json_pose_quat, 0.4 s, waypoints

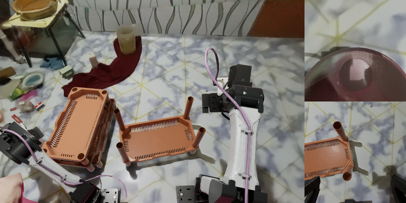R 273 -282 459, 49 -3 -87, -3 -100 1, 90. L 327 665 83, 41 36 -84, 68 -73 1, 89. Camera -112 -31 1061, 56 0 -83, -3 -100 -2
{"right": {"position": [0.273, -0.282, 0.459], "rotation": [0.010, 0.967, -0.014, 0.254], "gripper": 0.090}, "left": {"position": [0.327, 0.665, 0.083], "rotation": [0.098, -0.891, -0.351, -0.269], "gripper": 0.089}}

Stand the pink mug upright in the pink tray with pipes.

{"right": {"position": [0.273, -0.282, 0.460]}, "left": {"rotation": [0.101, -0.891, -0.351, -0.269], "gripper": 0.061}}
